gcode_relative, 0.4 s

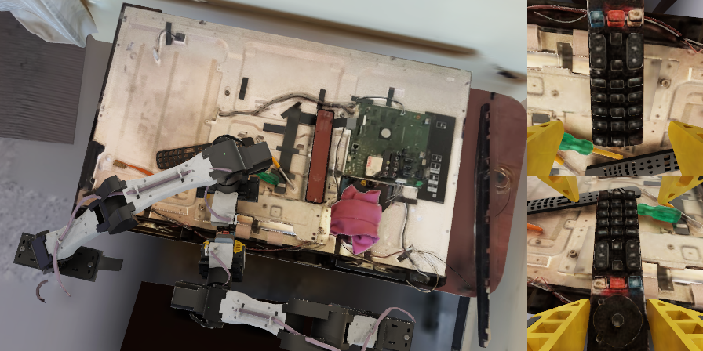R 121 -7 69, 80 12 -58, 16 -99 3, 47. L 237 9 96, -21 -2 -98, -15 99 1, 89. Camera 57 -118 1471, 18 4 -98, 22 -98 0

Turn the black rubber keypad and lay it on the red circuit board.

T1 G91 G1 X7.9 Y-18.7 Z1.4 A0.4 B0.2 C0.0 S35.9
T2 G91 G1 X1.6 Y20.2 Z23.0 A-0.4 B2.2 C13.8 S89.9
